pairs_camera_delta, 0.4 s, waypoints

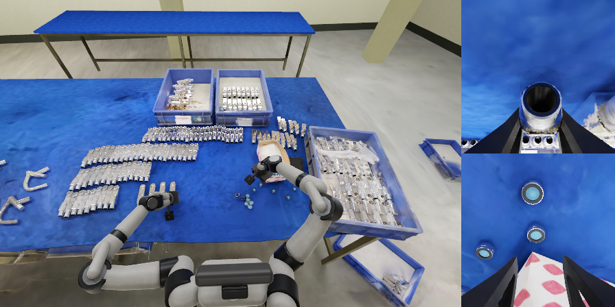R 169 142 1096, 5 59 80, -62 -61 49, 42. L -324 240 1080, -8 13 99, -99 10 -10, 28. Camera 1013, 2 -63 -77

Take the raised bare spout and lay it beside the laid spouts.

R: position x=+3 y=+1 z=+1 rotation rx=+0.0 ry=+0.3 rz=+0.1 grip=+2 | L: position x=+0 y=-4 z=+0 rotation rx=+0.5 ry=-0.2 rz=+0.1 grip=-28
